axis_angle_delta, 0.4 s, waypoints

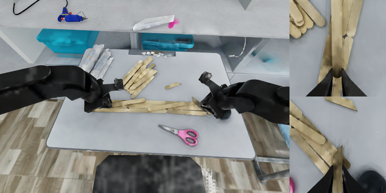R 434 -190 32, 31 29 -91, 69 -72 0, 15. L 434 159 31, 8 -32 -95, -98 -20 -2, 15. Base. Camera 217 26 461, 50 0 -86, 0 -100 0

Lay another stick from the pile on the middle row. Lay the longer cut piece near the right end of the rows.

right position: 0.1 -0.1 -0.1; rotation: -0.30 -0.39 -0.87 0.2; gripper: 0.9
left position: -0.1 0.1 -0.3; rotation: 0.70 0.69 -0.18 0.3; gripper: 1.0
base: 0.0 0.0 0.0
